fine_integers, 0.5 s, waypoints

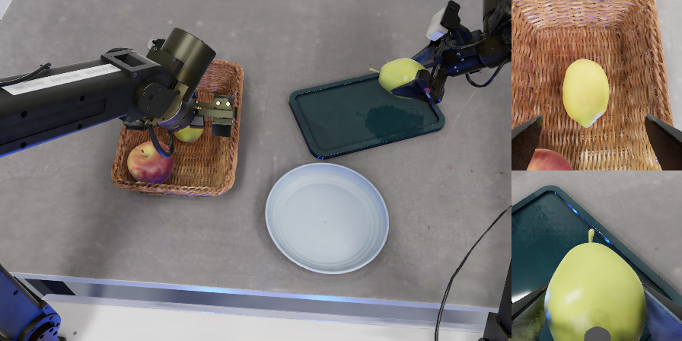R 508 -227 72, 21 67 -72, 93 -37 -7, 71. L 357 144 104, 53 -1 -85, 0 -100 1, 84. Camera -120 2 712, 54 3 -84, 8 -100 1
50819,-22668,7157,-21178,-14003,-8045,7141,35676,14399,10370,30116,-14,8613,8444

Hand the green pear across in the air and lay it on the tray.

51071,-23122,6566,-21334,-13806,-7838,5420,35930,14946,10275,30403,517,9011,8486
